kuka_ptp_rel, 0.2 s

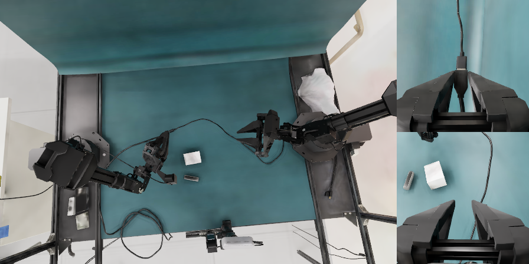R joints 9 -20 71 37 -31 -20, 11 -145 139, 15 89 -42, 97 -21 -9, 21. L joints -31 21 49 -89 -85 103, 38 127 118, 84 -54 -7, -12 -6 -99, 16. Camera -154 16 1007, 22 -1 -98, -9 -100 -1

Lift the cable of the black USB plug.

R: PTP_REL {A1 8.25, A2 1.21, A3 -0.07, A4 18.01, A5 -3.31, A6 -3.66}
R: GRIP(26.3)
L: GRIP(0.0)
